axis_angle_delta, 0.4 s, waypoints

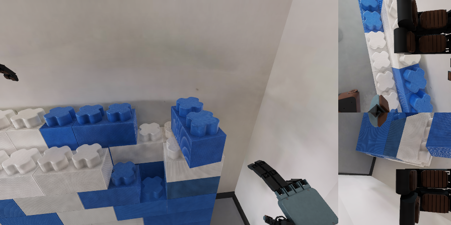R 386 -329 975, 50 5 -87, -87 9 -49, 145, tips -80 -43 124, -125 -203 92, -100 -217 87, -14 -81 61, 5 -92 52. L 605 665 1291, -9 -1 -100, 95 29 -9, 133, tips -81 52 120, -112 199 97, -88 214 91, -12 82 61, 8 92 53. Base. Head 0 30. Camera 51 -1 1505, 87 1 -50, 1 -100 -1

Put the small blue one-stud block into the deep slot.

right position: 0.0 0.0 0.1; rotation: 0.54 -0.73 -0.43 0.1; gripper: 14.5; thumb: 0.1 0.0 0.0; index: 0.0 -0.1 -0.1; middle: 0.0 -0.1 -0.1; ring: 0.0 0.0 0.0; little: 0.0 0.0 0.0
left position: 0.0 0.0 0.0; rotation: 0.48 -0.10 -0.87 0.3; gripper: 13.4; thumb: 0.0 0.0 0.0; middle: 0.0 0.0 0.0; ring: 0.0 0.0 0.0; little: 0.0 0.0 0.0
base: 1.8 -0.9 -0.2
